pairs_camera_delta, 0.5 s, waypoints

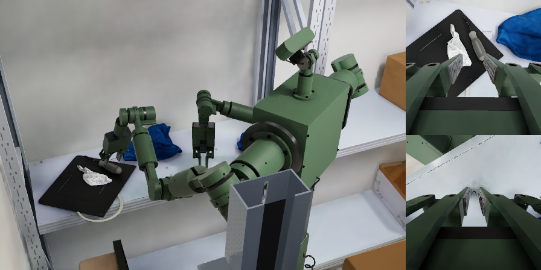R 2 136 2052, -1 83 56, -100 -2 2, 18. L -362 99 1924, -27 48 84, 84 -31 45, 43. Camera 1290, 0 -83 -56

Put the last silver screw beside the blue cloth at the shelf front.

R: rotation rx=+0.0 ry=+0.0 rz=+0.1 grip=-18 | L: position x=+0 y=+0 z=+0 rotation rx=+0.1 ry=-0.1 rz=-0.1 grip=+2
